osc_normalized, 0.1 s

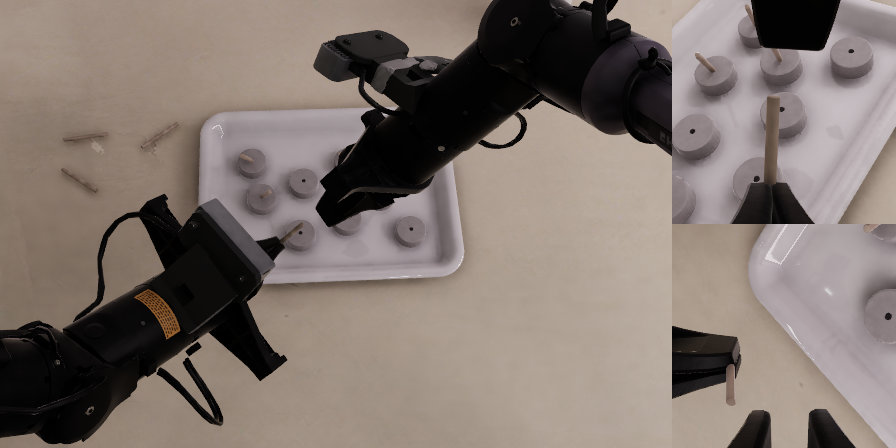R 291 -6 123, -22 58 -78, 61 -55 -58, 12. L 257 53 93, 66 -53 -53, -72 -64 -26, 2. Camera 6 -1 696, 42 -1 -91, 4 -100 3

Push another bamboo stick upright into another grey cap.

[-0.017, 0.019, -0.001, 0.025, 0.011, 0.011, 0.76, 0.000, 0.000, 0.000, 0.000, 0.000, 0.000, 1.00]
